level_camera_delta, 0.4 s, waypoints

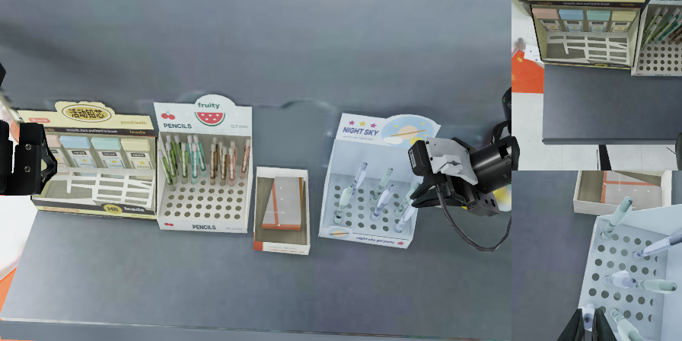R 242 561 328, -61 79 3, -5 -7 100, 9. L -272 382 265, 1 87 49, 100 -1 -1, 98. Camera 706, 0 83 56, 100 0 0

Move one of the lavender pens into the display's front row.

R504512503496501501491 L500500500
